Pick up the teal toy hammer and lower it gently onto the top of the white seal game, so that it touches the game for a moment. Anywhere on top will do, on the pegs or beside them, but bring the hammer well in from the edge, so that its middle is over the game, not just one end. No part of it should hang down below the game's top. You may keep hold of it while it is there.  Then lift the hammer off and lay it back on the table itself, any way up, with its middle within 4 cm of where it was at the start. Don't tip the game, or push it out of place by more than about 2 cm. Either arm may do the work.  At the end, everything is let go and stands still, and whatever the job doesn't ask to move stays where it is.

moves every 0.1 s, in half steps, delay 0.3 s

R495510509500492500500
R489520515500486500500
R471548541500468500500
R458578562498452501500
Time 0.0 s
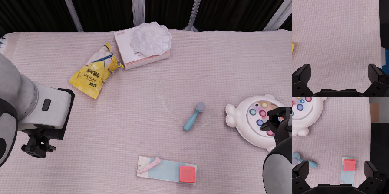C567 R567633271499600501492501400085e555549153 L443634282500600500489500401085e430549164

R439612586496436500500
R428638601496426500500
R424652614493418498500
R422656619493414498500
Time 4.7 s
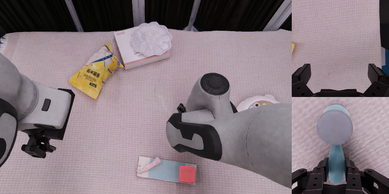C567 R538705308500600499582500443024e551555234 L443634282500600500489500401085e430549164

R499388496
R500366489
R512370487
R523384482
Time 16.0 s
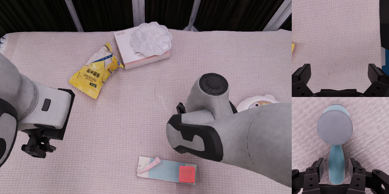C567 R538705308500600500581500442044e551555234 L443634282500600500489500401085e430549164

R501360487498500501527
R502362482496500501524
R502376478496500501516
R500408474494500502507
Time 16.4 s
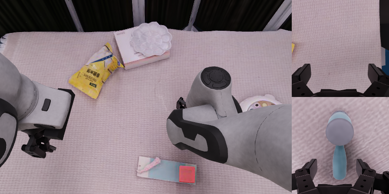C567 R538697310500600501581500442065e552552230 L443634282500600500489500401085e430549164

R498436473
R498462473494500502500
R497478475495500504500
R497486475495500504500
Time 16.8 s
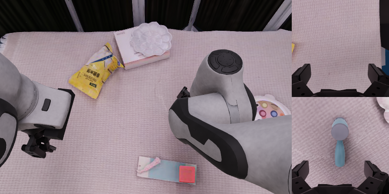C567 R539681311501600502581500442085e554547219 L443634282500600500489500401085e430549164

R497488475495500504500
R497488475495500504500
R497488475495500504500
R498488477495498504500
R497490482
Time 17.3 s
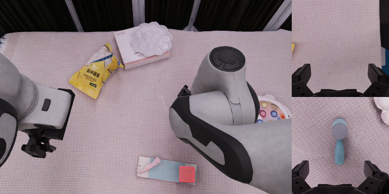C567 R539679311501600502581500441085e554546216 L443634282500600500489500401085e430549164

R500492489
R500496496
hold
hold
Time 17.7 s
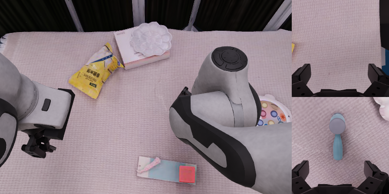C567 R538677308500600500581500442085e554545214 L443634282500600500489500401085e430549164

R499504503
R499504503
R499504503
R499504503
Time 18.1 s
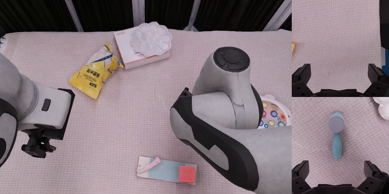C567 R538677307499600500582500442085e554545213 L443634282500600500489500401085e430549164

R499504503
R499504503
R499504503
R499504503
R499504503
R499502503
R500502504
R500500504
R500500504
R500498504
R500498504
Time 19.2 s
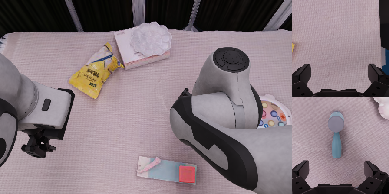C567 R538677307499600499582500442085e554545214 L443634282500600500489500401085e430549164

R500498504
R500500504
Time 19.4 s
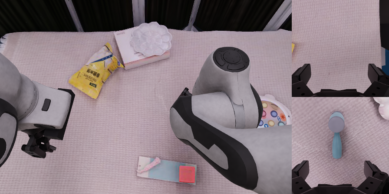C567 R538677307499600499582500442085e554545214 L443634282500600500489500401085e430549164

done
